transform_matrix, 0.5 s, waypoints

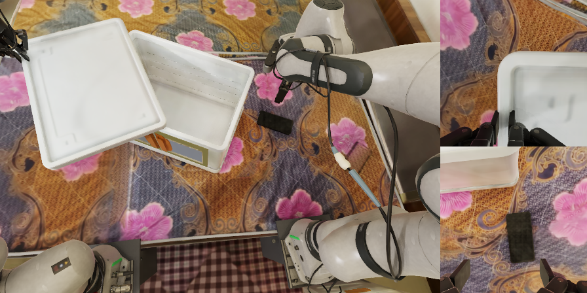R 526 -323 253, 0 -1 -100, 85 -53 0, 89. L 689 570 319, 0 0 -100, 32 -95 0, 16. Camera 67 12 925, 36 -11 -93, -12 -99 7
right matrix: 0.532 0.846 -0.005 0.526 0.846 -0.532 -0.007 -0.323 -0.009 0.000 -1.000 0.253; gripper: 0.089
left matrix: 0.947 0.323 0.001 0.689 0.323 -0.947 0.002 0.570 0.002 -0.001 -1.000 0.319; gripper: 0.016

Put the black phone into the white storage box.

right matrix: 0.454 0.891 -0.004 0.528 0.891 -0.454 0.001 -0.383 0.000 -0.004 -1.000 0.059
left gripper: 0.000
